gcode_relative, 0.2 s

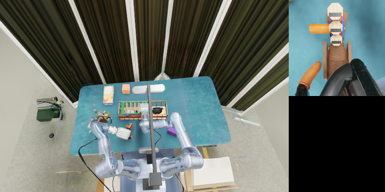R 455 37 138, 3 58 -81, 100 -5 0, 18, tips -35 95 112, -58 111 138, -43 77 79, -57 76 66, -73 78 57. L 290 172 61, 8 -5 -100, -47 -88 1, 62, tips 17 84 130, 34 141 143, 30 84 80, 44 81 69, 59 84 56. Camera -103 22 1354, 51 -1 -86, -6 -100 -2

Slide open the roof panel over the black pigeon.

T1 G91 G1 X0.7 Y9.5 Z0.0 A0.0 B0.0 C0.0 S0.0
T2 G91 G1 X0.0 Y0.0 Z0.0 A0.0 B0.0 C0.0 S68.0
